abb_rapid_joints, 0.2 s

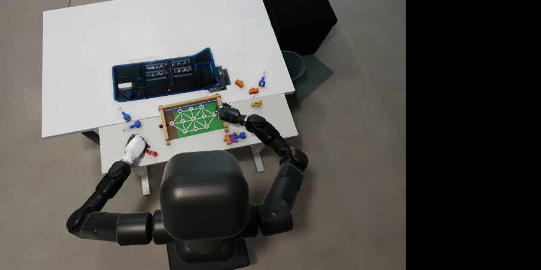R joints -39 -35 48 21 -112 -6 -29, 532 -129 48, 75 16 -64, -16 99 6, 36, tips -33 85 168, -36 142 179, -33 94 115, -52 95 113, -70 99 108. L joints -5 53 -31 -14 110 -4 -5, 401 321 13, 68 38 -63, 50 -87 2, 45, tips 3 83 165, 5 149 178, 14 99 112, 32 102 111, 50 107 111. Camera 25 -5 1151, 31 -2 -95, -8 -100 -1
T_ROB_R: MoveAbsJ [-39.1,-35.2,48.5,21.0,-111.5,-6.4,-28.6], vmax, fine, tool0;
T_ROB_R: g_MoveTo 36.2;
T_ROB_R: Set_thumb [-33.3,84.9,168.0];
T_ROB_R: Set_index [-36.3,142.2,179.2];
T_ROB_R: Set_middle [-33.1,93.6,115.2];
T_ROB_R: Set_ring [-52.0,94.9,112.8];
T_ROB_R: Set_little [-70.2,98.6,108.4];
T_ROB_L: MoveAbsJ [-4.8,53.3,-31.4,-14.2,110.3,-3.7,-5.4], vmax, fine, tool0;
T_ROB_L: g_MoveTo 45.4;
T_ROB_L: Set_thumb [3.0,83.4,165.5];
T_ROB_L: Set_index [5.2,149.3,178.3];
T_ROB_L: Set_middle [13.6,99.3,111.5];
T_ROB_L: Set_ring [32.1,102.3,110.8];
T_ROB_L: Set_little [49.5,107.1,110.5];

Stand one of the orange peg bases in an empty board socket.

T_ROB_R: g_MoveTo 40.6;
T_ROB_R: Set_thumb [-33.3,85.0,167.9];
T_ROB_R: Set_index [-36.3,141.8,179.2];
T_ROB_L: MoveAbsJ [-5.5,55.2,-29.9,-17.6,105.9,-5.5,-7.8], vmax, fine, tool0;
T_ROB_L: g_MoveTo 0.0;
